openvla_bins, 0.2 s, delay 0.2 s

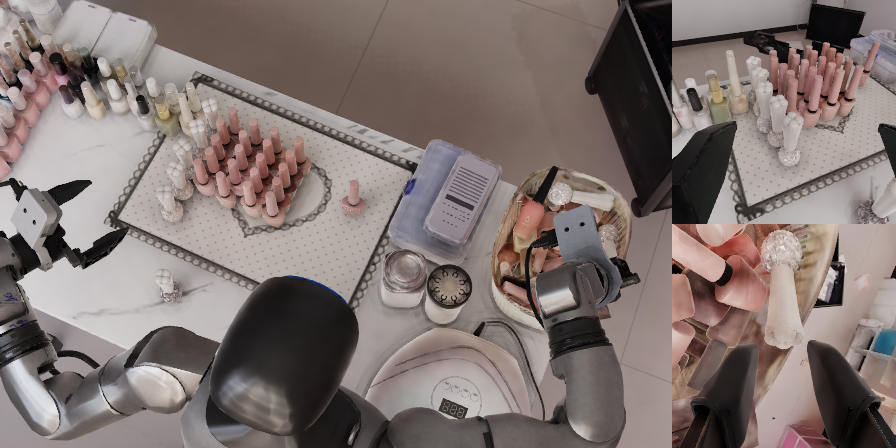R 356 62 1277, 43 -9 90, 83 -33 -44, 29. L -300 -19 1255, 75 -49 44, 64 70 -32, 82. Camera 1320, 0 -37 -93

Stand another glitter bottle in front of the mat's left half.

130 127 132 128 128 128 87 128 128 128 128 128 128 255
